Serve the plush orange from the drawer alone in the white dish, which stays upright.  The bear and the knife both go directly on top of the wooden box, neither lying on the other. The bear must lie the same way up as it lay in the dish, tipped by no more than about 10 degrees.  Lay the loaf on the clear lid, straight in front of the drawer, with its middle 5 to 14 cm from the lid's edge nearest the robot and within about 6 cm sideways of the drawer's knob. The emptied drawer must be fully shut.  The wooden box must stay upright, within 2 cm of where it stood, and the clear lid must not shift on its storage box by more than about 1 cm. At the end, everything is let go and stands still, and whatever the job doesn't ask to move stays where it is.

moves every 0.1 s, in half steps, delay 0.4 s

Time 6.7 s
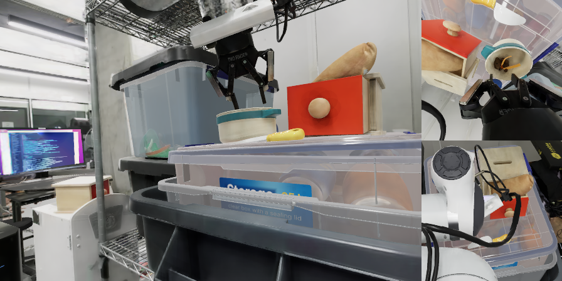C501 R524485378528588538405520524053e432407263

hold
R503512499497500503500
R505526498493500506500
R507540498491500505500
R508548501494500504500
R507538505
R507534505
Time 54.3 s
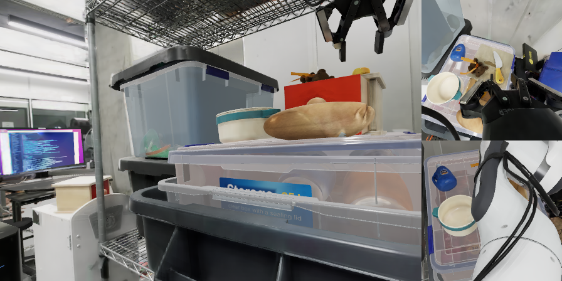C501 R572467360527580553593492465050e449417269

R511520532485500511500
R519522540484502513500
R527520536487502510500
R531524530489504506494
R532524521491504505494
R528524515492504503495
R525518514495504502500
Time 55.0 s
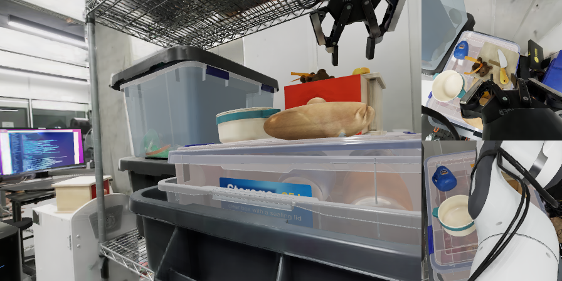C501 R569469363520585548595496468050e451419271

R521518512495504502500
R519518512495502502500
R517520511495502502500
R518516509
R518510509
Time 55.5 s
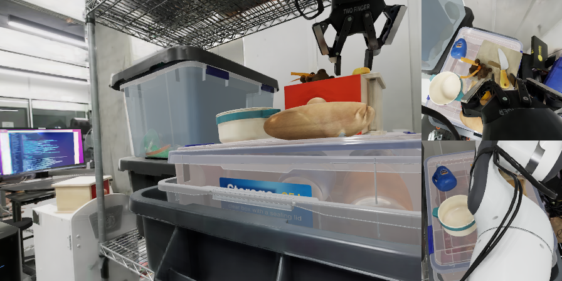C501 R571473365518587546595497468044e455423275

R518506509
R516502508
R516502508
R516504508
R513502510
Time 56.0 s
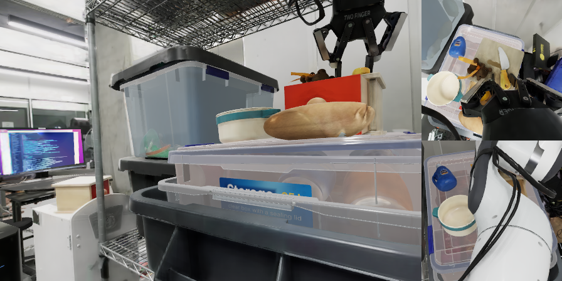C501 R572475365517588544595498468044e456425276

R512502509
R509502506
R506502502
hold
hold
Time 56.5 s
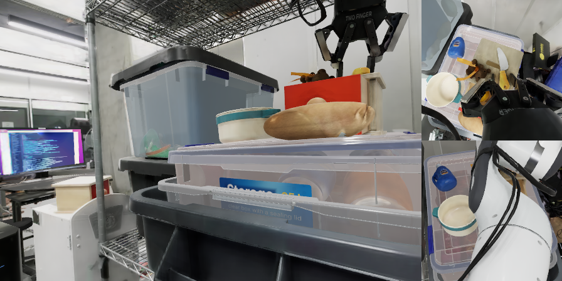C501 R573475366517588544594498467044e457426276

hold
R497502497500500500460
R497502497500500500460
R497502497500500500460
R497504497500500500469
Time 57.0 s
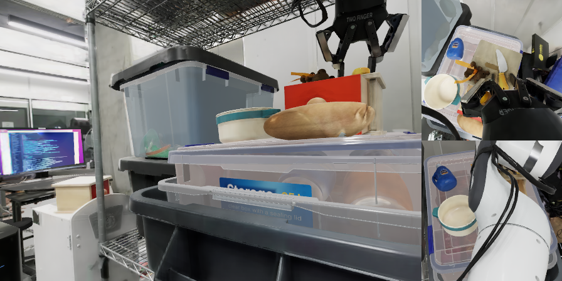C501 R574475366518588543594497467044e458427277

R497504497500500500478
R497504497500500500481
R497504497500500500482
R497504497500500500481
R497504497
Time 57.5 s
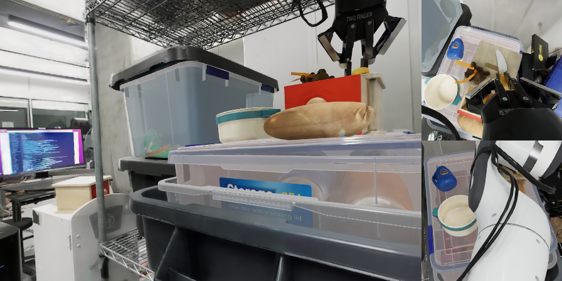C501 R574475366518588543594497467019e458427277

R497504497
R497504497
R497504497
R497504497
R497504497
R497504497
R497504497
R497504497
R497504497
R497504497
R497504497
R494490487504500495490
R493476480510500491490
R485470451508490484490
R475466426506478479490
R468466429505478483490
R460470422500472483490
R456476416498468482490
R460482426497470481490
R462484423495470481490
